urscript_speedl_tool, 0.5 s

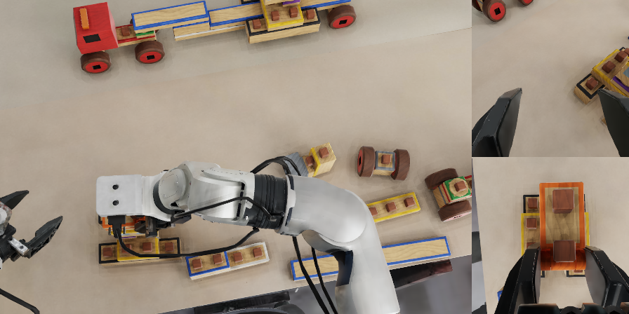R -137 802 178, -49 87 -4, -9 -1 100, 31. L -285 809 190, 49 51 71, 82 0 -57, 62. Camera 929, 0 95 32, 100 0 0

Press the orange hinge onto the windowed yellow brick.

speedl(in_tool([-0.004, -0.001, -0.002, 0.00, 0.00, 0.00]), a=5) # right
rq_move(255) # right
speedl(in_tool([0.000, 0.000, 0.000, 0.00, 0.00, 0.00]), a=5) # left
rq_move(60) # left
